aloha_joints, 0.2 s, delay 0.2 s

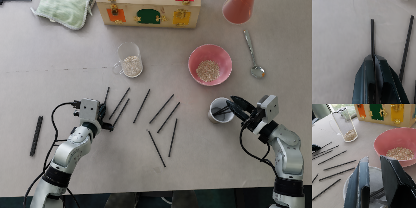R joints -22 -53 -4 8 51 29 48, 346 -189 134, 66 72 -22, 66 -69 -29, 12. L joints -22 47 -16 -6 -61 41 15, 347 183 10, 76 -18 -62, -18 -98 7, 3. Camera 158 2 860, 23 2 -97, 4 -100 -1
[-0.379, 0.828, -0.271, -0.104, -1.059, 0.715, 0.256, 0.03, -0.392, -0.920, -0.068, 0.138, 0.885, 0.507, 0.837, 0.15]

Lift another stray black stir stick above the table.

[-0.358, 0.847, -0.265, -0.125, -1.080, 0.727, 0.229, 0.00, -0.420, -0.933, -0.067, 0.145, 0.917, 0.575, 0.857, 0.15]
